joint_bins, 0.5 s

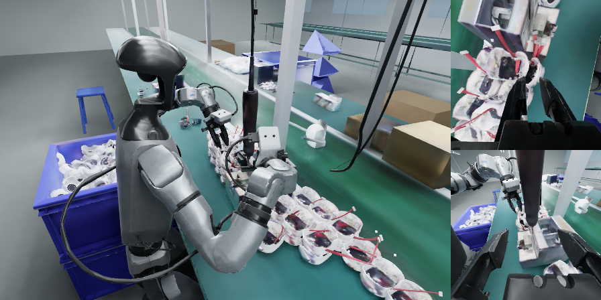R joints -33 -46 -9 -28 51 54 55, 256 -50 229, 19 95 -23, 98 -21 -5, 80. L joints -38 87 -10 -30 -34 51 -67, 247 155 157, 20 -51 -84, -97 -22 -10, 22. Camera -50 -572 583, 34 80 -50, 92 -39 0

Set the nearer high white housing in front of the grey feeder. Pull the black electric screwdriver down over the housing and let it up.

122 133 139 134 121 121 130 255 116 125 116 129 135 128 122 69
